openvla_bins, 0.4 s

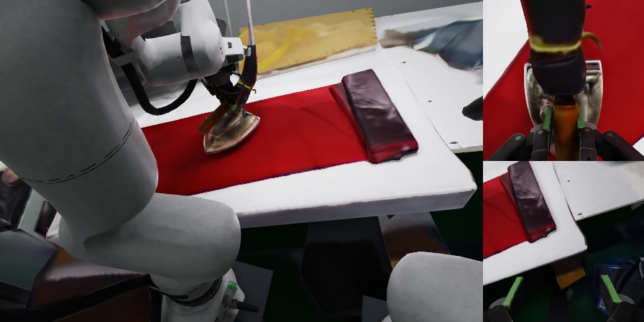R 425 -133 417, 26 14 96, 95 12 -28, 91. L -39 -173 880, 22 48 85, 79 42 -44, 30. Camera 716, -14 -59 -80

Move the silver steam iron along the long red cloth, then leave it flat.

128 128 128 128 128 128 255 85 126 138 128 128 128 1
